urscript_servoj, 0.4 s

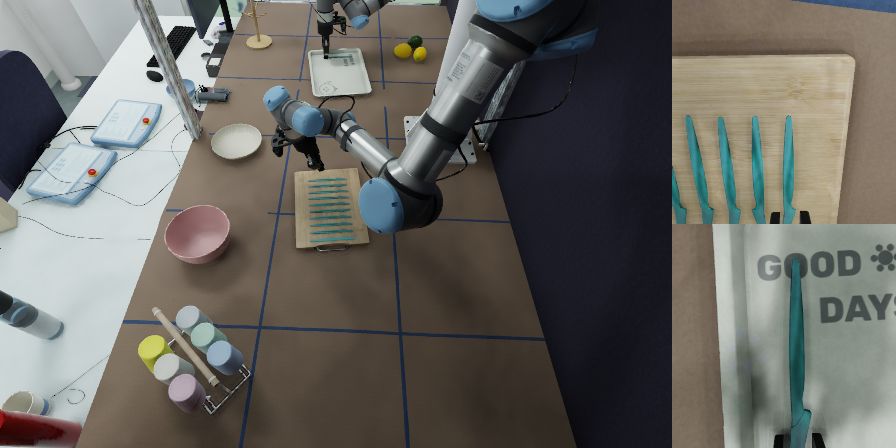R joints 56 -88 87 -60 125 -142, 480 -589 18, 0 -1 -100, -10 100 -1, 22. L joints -46 -124 -88 -79 -138 -51, 458 246 88, -37 -4 -93, 10 -99 0, 16. Camera 375 1115 994, 2 -57 -82, -100 -3 0
servoj([0.9756, -1.5320, 1.5170, -1.0556, 2.1804, -2.4828]) # right
rq_move(191) # right
servoj([-0.8007, -2.1686, -1.5354, -1.3781, -2.4164, -0.8894]) # left
rq_move(209) # left

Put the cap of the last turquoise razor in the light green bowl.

servoj([0.9756, -1.5323, 1.5170, -1.0561, 2.1804, -2.4857]) # right
rq_move(255) # right
servoj([-0.8013, -2.1689, -1.5313, -1.3836, -2.4177, -0.8944]) # left
rq_move(177) # left
